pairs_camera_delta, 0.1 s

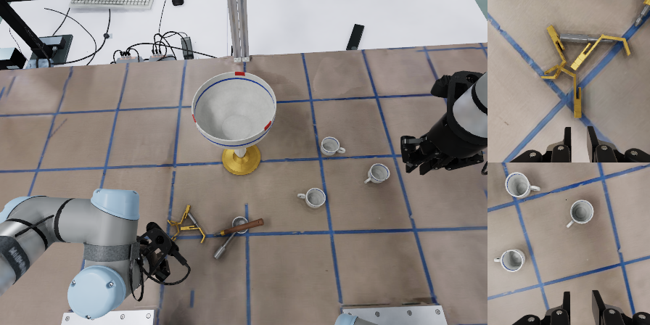R 353 10 549, 6 43 90, 97 18 -15, 24. L -228 234 714, -1 12 99, 71 70 -8, 18. Camera 814, -5 -42 -91

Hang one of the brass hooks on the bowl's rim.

R: position x=+0 y=+0 z=+0 grip=-1 | L: position x=+0 y=+1 z=+3 rotation rx=-0.1 ry=-0.1 rz=+0.0 grip=+1
